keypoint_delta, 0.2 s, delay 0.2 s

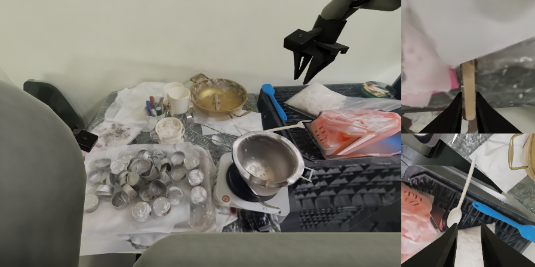R 258 259 452, -15 99 -9, -54 0 84, 25. L -359 438 330, -1 100 1, -15 1 -99, 14. Base. Camera 450, 0 72 70, 100 0 0

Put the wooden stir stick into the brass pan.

R500500500503500496498500504 L501499498500499506498499494 B500500500
